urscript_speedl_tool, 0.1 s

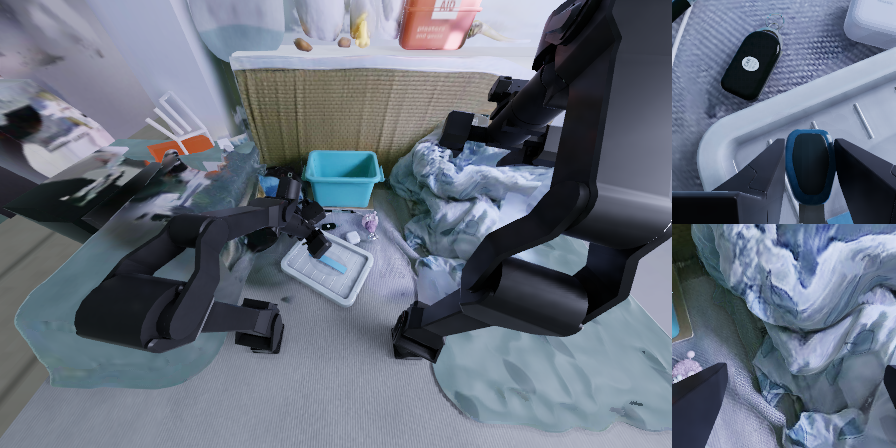R 299 221 356, 19 85 49, 93 1 -38, 80. L -60 502 357, 42 84 34, 60 2 -80, 20. Camera 554, 0 78 63, 100 0 0

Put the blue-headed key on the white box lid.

speedl(in_tool([0.000, 0.000, 0.000, 0.00, 0.00, 0.00]), a=5) # right
rq_move(18) # right
speedl(in_tool([0.011, -0.003, 0.008, 0.00, 0.00, 0.00]), a=5) # left
rq_move(227) # left
